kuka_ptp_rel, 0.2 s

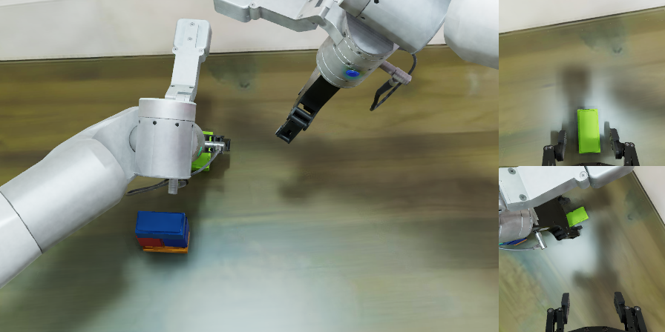R joints 111 22 -122 -81 100 51 14, 500 -47 187, 16 25 -95, 85 -53 0, 57. L joints -64 29 81 -81 -117 35 56, 542 87 46, 46 -8 -88, -16 -99 0, 57. Camera 112 40 843, 44 -3 -90, -7 -100 0

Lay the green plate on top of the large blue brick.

R: PTP_REL {A1 -0.17, A2 0.04, A3 0.16, A4 0.06, A5 -0.10, A6 -0.04, A7 0.03}
R: GRIP(58.1)
L: PTP_REL {A1 0.32, A2 -0.30, A3 0.21, A4 0.30, A5 0.63, A6 -0.72, A7 -0.22}
L: GRIP(58.5)
